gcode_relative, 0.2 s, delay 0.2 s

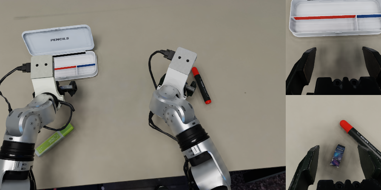R 431 -145 58, 71 -39 -58, -48 -88 0, 60. L 429 201 50, 75 6 -66, 8 -100 0, 73. Camera 89 -20 665, 44 -2 -90, -4 -100 0

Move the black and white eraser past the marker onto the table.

T1 G91 G1 X0.0 Y0.0 Z0.0 A0.0 B0.0 C0.0 S60.5
T2 G91 G1 X-3.2 Y0.0 Z4.5 A0.0 B0.0 C0.0 S74.2
